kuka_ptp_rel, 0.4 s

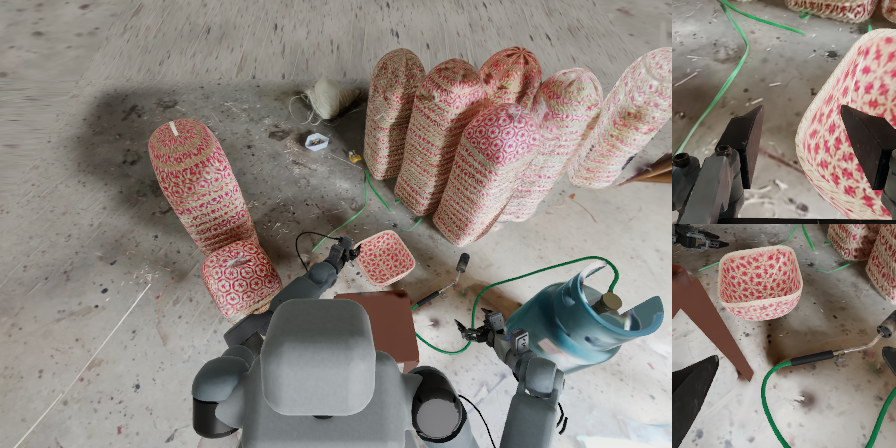R joints -113 62 84 114 25 -24 -57, 295 -449 375, 75 31 -59, 37 -93 -2, 101. L joints 30 -84 24 -54 -35 13 -9, 671 -100 180, 75 -43 -50, -49 -87 0, 51. Camera -94 -25 1537, 53 0 -85, 0 -100 0

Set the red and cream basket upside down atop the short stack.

L: PTP_REL {A1 -4.62, A2 -6.78, A3 4.89, A4 17.50, A5 -2.90, A6 -9.12, A7 2.67}
L: GRIP(31.3)
